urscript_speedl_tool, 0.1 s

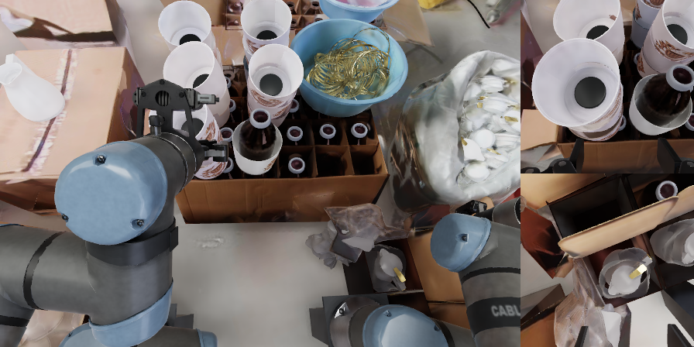R 446 624 122, -1 100 0, -27 0 -96, 70. L -113 446 268, 0 78 62, 100 0 -1, 69. Camera 1151, 2 90 43, 100 -2 0

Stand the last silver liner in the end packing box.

speedl(in_tool([-0.264, -0.101, 0.018, 0.00, 0.00, 0.37]), a=5) # right
rq_move(51) # right
speedl(in_tool([0.000, 0.000, 0.000, 0.00, 0.00, 0.00]), a=5) # left
rq_move(50) # left
